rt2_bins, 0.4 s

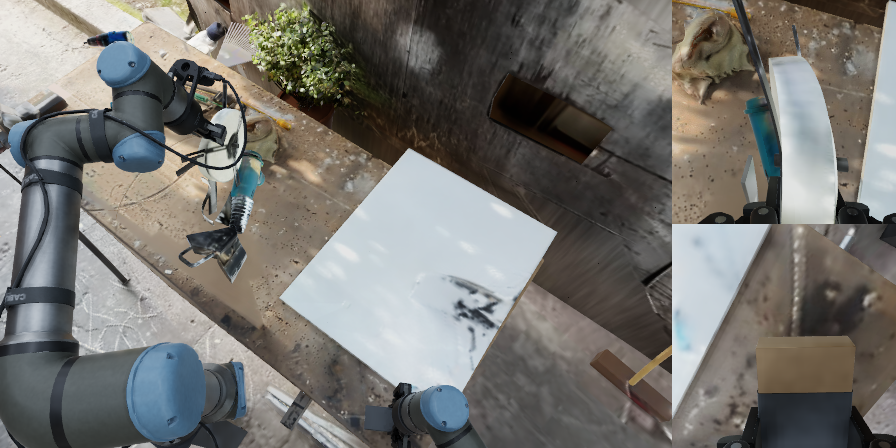R 259 -79 63, -7 16 -98, -90 -44 -1, 52. L 502 541 430, 39 -4 -92, 13 -99 9, 28. Camera 85 -30 1200, 42 26 -87, 53 -85 0

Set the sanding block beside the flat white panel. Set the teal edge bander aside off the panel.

0 128 128 100 128 129 127 218 122 209 125 128 128 161 254
